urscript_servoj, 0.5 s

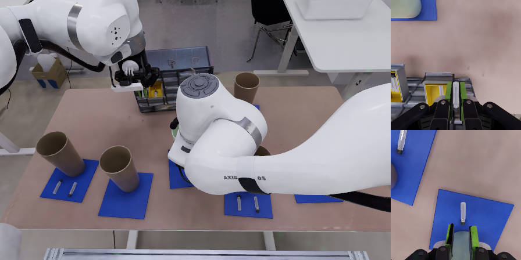R joints 57 -1 -3 -130 -3 131 -141, 322 8 98, 5 2 -100, -31 95 0, 23. L joints -81 3 59 -109 -1 113 154, 535 183 204, 4 1 -100, -11 99 0, 8. Camera -2 1 717, 60 2 -80, 0 -100 -2
servoj([0.9967, -0.0182, -0.0542, -2.2649, -0.0471, 2.2915, -2.4599]) # right
rq_move(185) # right
servoj([-1.4126, 0.0514, 1.0320, -1.9052, -0.0222, 1.9738, 2.6815]) # left
rq_move(231) # left

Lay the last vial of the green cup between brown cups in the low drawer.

servoj([0.9924, 0.0729, -0.0556, -2.2916, -0.0536, 2.4152, -2.4635]) # right
rq_move(186) # right
servoj([-1.2903, 0.2945, 0.9867, -1.7099, -0.2433, 1.9044, 2.8056]) # left
rq_move(255) # left
